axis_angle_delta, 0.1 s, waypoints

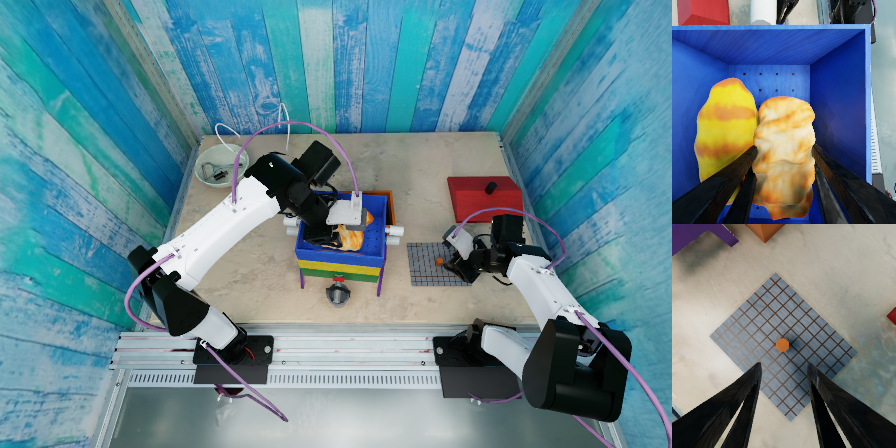R 225 -274 60, 36 35 -87, 71 -71 1, 43. L 216 33 234, -3 -46 -89, -100 8 -1, 49. Camera -108 22 852, 49 3 -87, 1 -100 -2

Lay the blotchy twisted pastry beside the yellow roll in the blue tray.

right position: 0.0 0.0 0.1; rotation: -0.43 0.75 -0.51 0.2; gripper: 4.4
left position: -0.8 -0.4 1.0; rotation: -0.92 0.12 -0.37 2.7; gripper: 0.6
